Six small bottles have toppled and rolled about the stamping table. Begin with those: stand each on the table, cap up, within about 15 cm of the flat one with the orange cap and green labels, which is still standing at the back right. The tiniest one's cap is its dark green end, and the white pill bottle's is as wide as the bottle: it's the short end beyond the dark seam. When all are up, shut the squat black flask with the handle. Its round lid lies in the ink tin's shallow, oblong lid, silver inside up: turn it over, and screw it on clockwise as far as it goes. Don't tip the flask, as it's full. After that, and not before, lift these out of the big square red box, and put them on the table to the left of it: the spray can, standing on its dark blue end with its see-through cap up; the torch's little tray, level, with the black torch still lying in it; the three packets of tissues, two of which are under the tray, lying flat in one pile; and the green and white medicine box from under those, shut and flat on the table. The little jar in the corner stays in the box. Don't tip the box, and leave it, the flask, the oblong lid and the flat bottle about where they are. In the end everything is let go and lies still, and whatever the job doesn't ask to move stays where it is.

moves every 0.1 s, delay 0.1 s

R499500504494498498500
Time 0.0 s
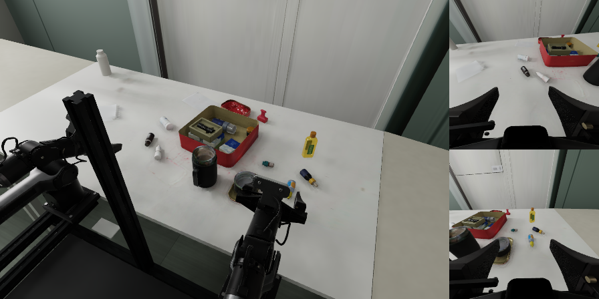C542 R534637367534527590593504464100 L408648426546546576585504447100

R498500507489495496500
R497498515481490492500
R496496522475486488500
R497497529471482485500
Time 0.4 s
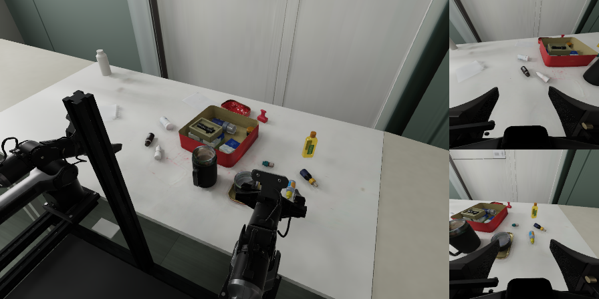C542 R533638370529539587595496470100 L408648426546546576585504447100

R498499533470480483500
R499502537470478482460
R499503539470476482460
R499504541471475483461
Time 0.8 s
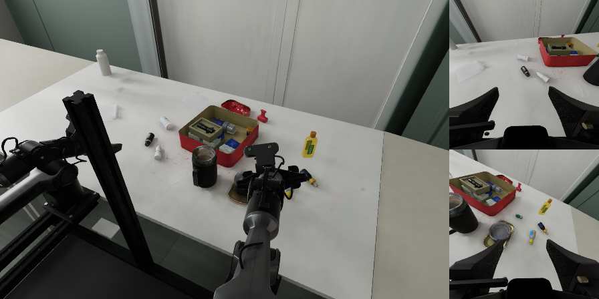C542 R533638381521563574596472497076 L408648426546546576585504447100

R500506542472474484480
R501508543473473484493
R501509544473472484500
R501511545474470484500
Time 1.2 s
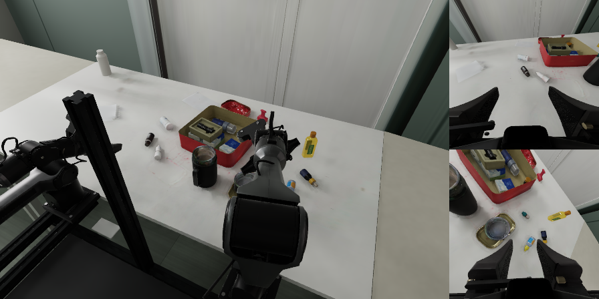C542 R533640396514582555585462535047 L408648426546546576585504447100

R502510545475469484500
R503512544475468484500
R504514543475468484500
R505517540475469485500
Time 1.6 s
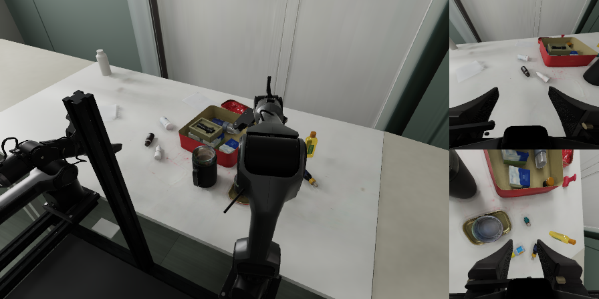C542 R534644412513593535561465571047 L408648426546546576585504447100

R505519538476470487500
R505523529477476490500
R505527522478481492500
R505527510484489494500
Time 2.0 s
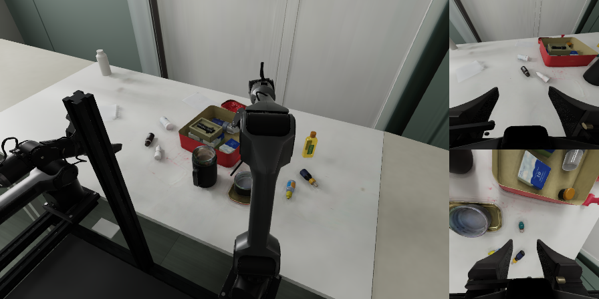C542 R535651425517597515531480593047 L408648426546546576585504447100

R505526502489494497500
R503516498494497498500
R502507499497498499500
R502501500
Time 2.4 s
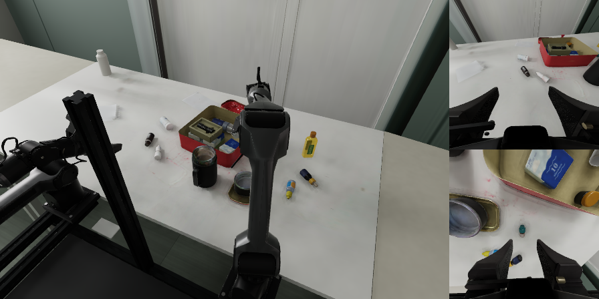C542 R536658427519598505524490597047 L408648426546546576585504447100

R502500500
R502500500
R502501499
R501501499
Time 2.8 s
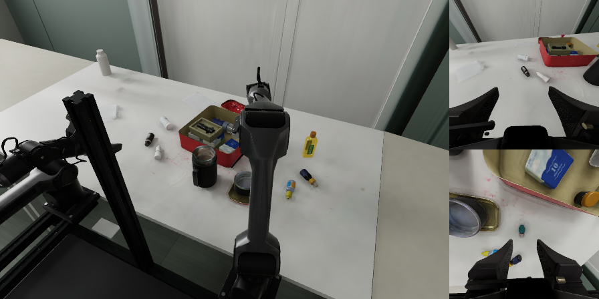C542 R536658427519598505523490597047 L408648426546546576585504447100

hold
hold
hold
hold
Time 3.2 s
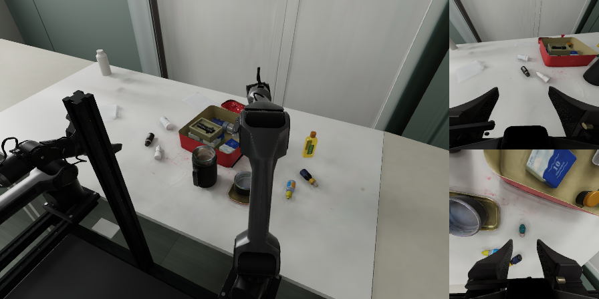C542 R536658427520598504523491597047 L408648426546546576585504447100

hold
R502512499497501500500
R504525499494502500500
R505534498492502500500
R505536498492502500500
R505530499495502500500
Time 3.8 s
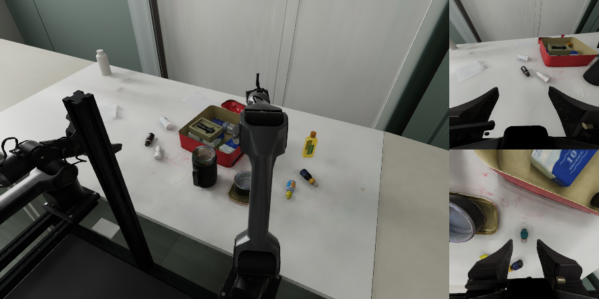C542 R536666427520598497523498597047 L408648426546546576585504447100

R505524500
R505517502
R504513502
R503509500
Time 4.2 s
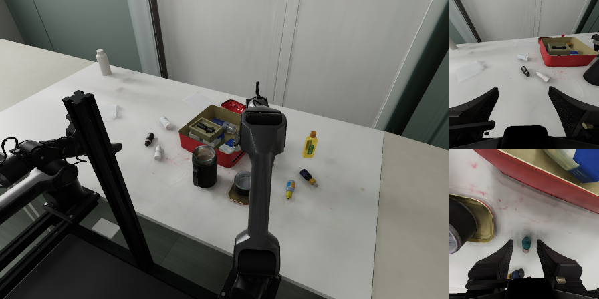C542 R537674426520598493523502597047 L408648426546546576585504447100

R503506499
R502504499
R502504499
R502504499501501500460
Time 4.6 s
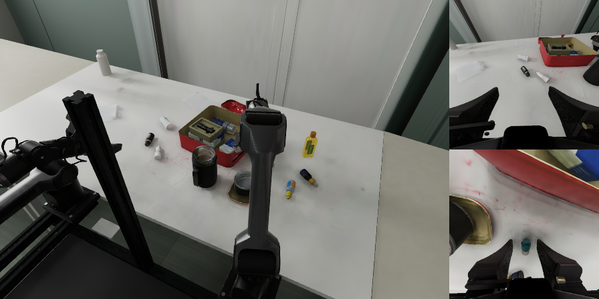C542 R537675426520598493523502597047 L408648426546546576585504447100

R502504498501501500460
R502503499501501500469
R501501500501501500483
R501501499500501500483
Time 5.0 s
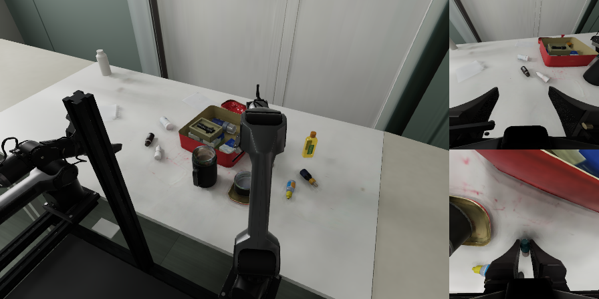C542 R538675426520598494524501597019 L408648426546546576585504447100

R501501499500500500483
R501493499
R501486499
R501479499
R500472500
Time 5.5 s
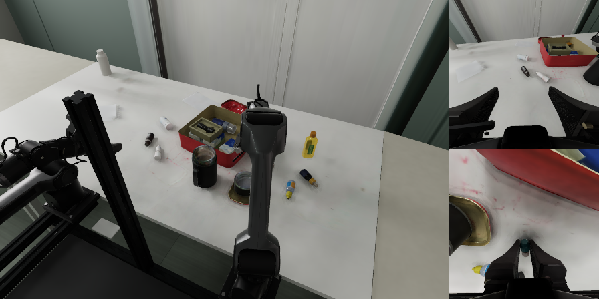C542 R538675426520598494524501597019 L408648426546546576585504447100

R499471501502499500490
R498473502503499500490
R497480502
R497486501
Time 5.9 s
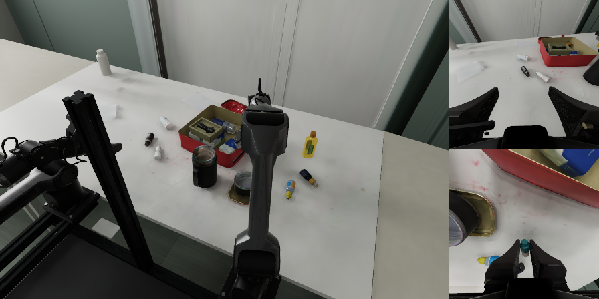C542 R539669426521598496525499597019 L408648426546546576585504447100

R497489501
R497490501
R497490501
R497492502
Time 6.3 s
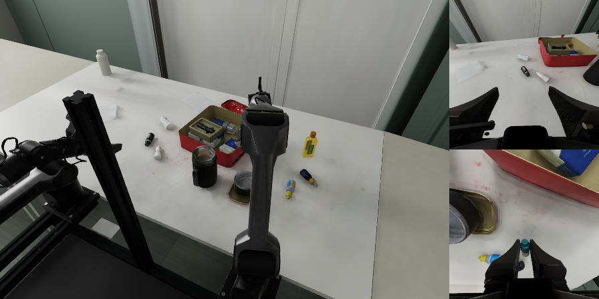C542 R539668426521598496525499597018 L408648426546546576585504447100

R497495502
R497498501
hold
hold
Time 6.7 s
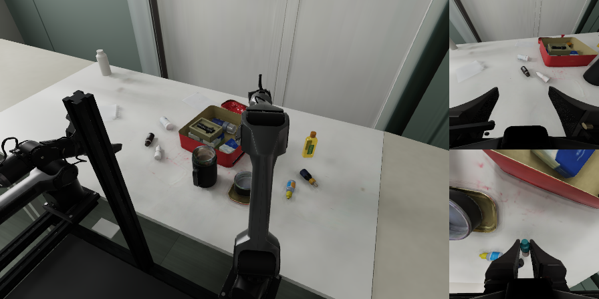C542 R539666426521598496524499597018 L408648426546546576585504447100

hold
R507499500505504500490
R513498501510509500490
R522498502517515500490
R531498503523521500490
R537497502527525500490
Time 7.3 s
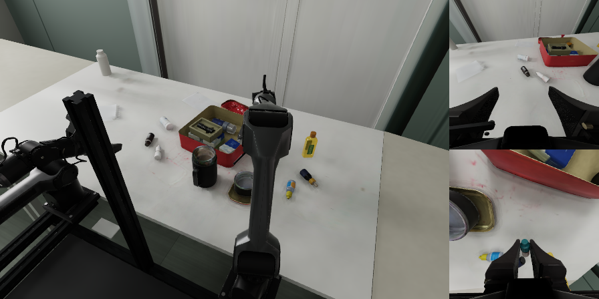C542 R542664426521598505533488594018 L408648426546546576585504447100

R541496503530526500490
R543495503531526501490
R544494503532526502490
R544494503532526504490
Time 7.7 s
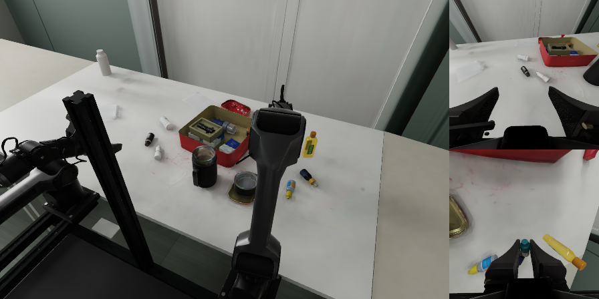C542 R555663425525593528558463572018 L408648426546546576585504447100

R544493503533525505490
R543493503533524507490
R543493503534523508490
R543493504534522510490
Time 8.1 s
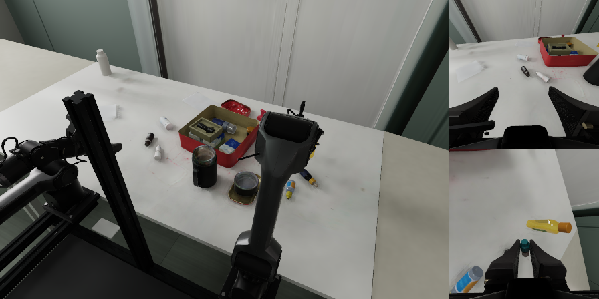C542 R569662425531581550577448536018 L408648426546546576585504447100

R542493506535522512490
R541494510535519514490
R539498512534516516490
R537501514534514517490
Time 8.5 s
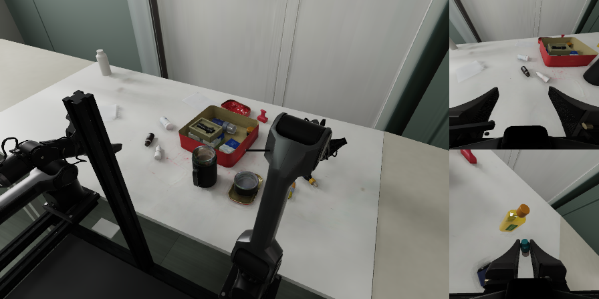C542 R585658427539562568587451495018 L408648426546546576585504447100

R535501516534512518490
R533500519533510517490
R531499519532508516490
R526504517529506514490
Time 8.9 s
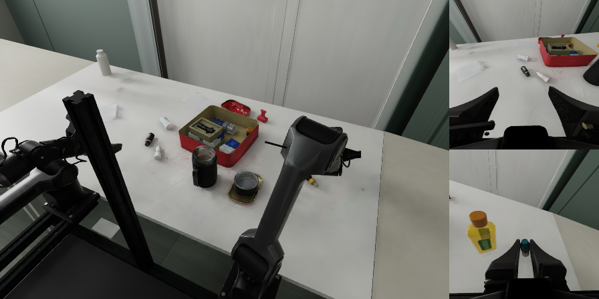C542 R597660431541543580591476467018 L408648426546546576585504447100

R523509515526504513490
R515518510518502509490
R508524506512501505490
R503523503507500502490
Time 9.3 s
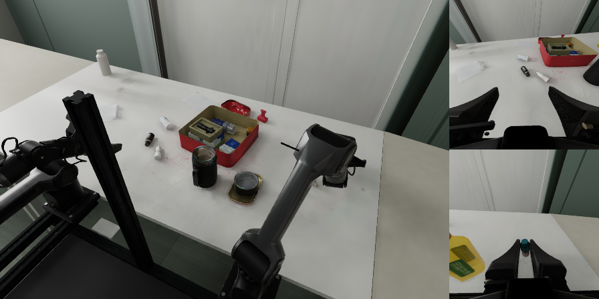C542 R604665435541529587591496458018 L408648426546546576585504447100

R502520501505500501490
R502513501503500500490
R501509500
R501507498
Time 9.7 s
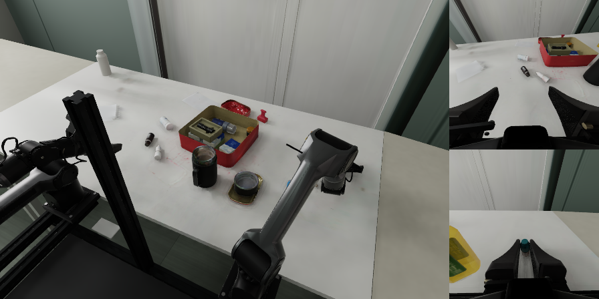C542 R604670436541526588591499458018 L408648426546546576585504447100

R500504498
R500505498501500501524
R500505498501500501524
R500505498500500501518
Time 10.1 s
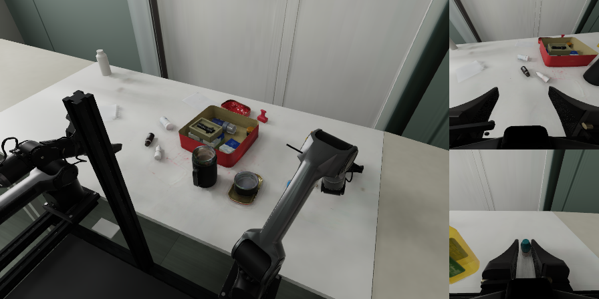C542 R604670436541525588591499458031 L408648426546546576585504447100

R500505498
R500505498
R500504498
R499502499
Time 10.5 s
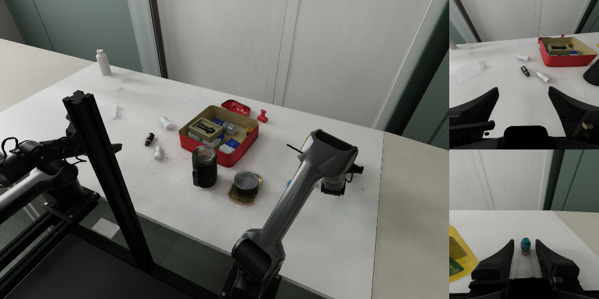C542 R604671436541526588591499458042 L408648426546546576585504447100

R499500499
hold
hold
hold
